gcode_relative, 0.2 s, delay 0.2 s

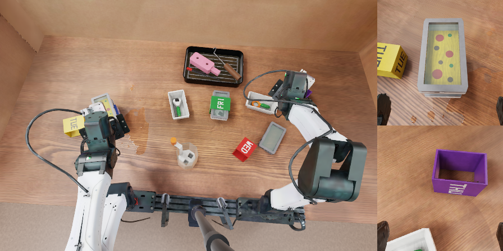R 422 -344 123, 57 -44 -70, -61 -79 1, 91. L 246 331 163, 67 36 -65, 46 -89 -1, 94. Camera -19 39 858, 37 1 -93, 6 -100 1

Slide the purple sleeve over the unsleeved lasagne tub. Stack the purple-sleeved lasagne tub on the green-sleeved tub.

T1 G91 G1 X3.5 Y-8.2 Z-2.9 A-0.2 B-0.3 C-1.2 S91.6
T2 G91 G1 X0.0 Y0.0 Z0.0 A0.0 B0.0 C0.0 S94.8
